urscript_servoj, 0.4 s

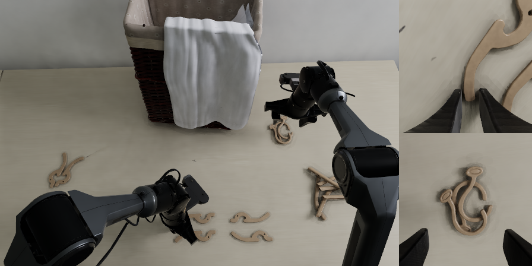R joints 5 126 -101 0 65 9, 458 -263 86, 7 1 -100, -10 -100 -1, 70. L joints -53 111 -55 -2 40 1, 182 56 14, -3 -1 -100, -78 -62 3, 16. Camera -2 3 855, 48 -1 -88, 0 -100 1
servoj([0.0787, 2.2021, -1.7698, -0.0051, 1.1309, 0.1615]) # right
rq_move(76) # right
servoj([-0.9330, 1.9299, -0.9516, -0.0332, 0.6988, 0.0206]) # left
rq_move(214) # left

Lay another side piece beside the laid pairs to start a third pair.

servoj([-0.8588, 1.7985, -0.9705, -0.0261, 0.8518, 0.0885]) # left
rq_move(215) # left
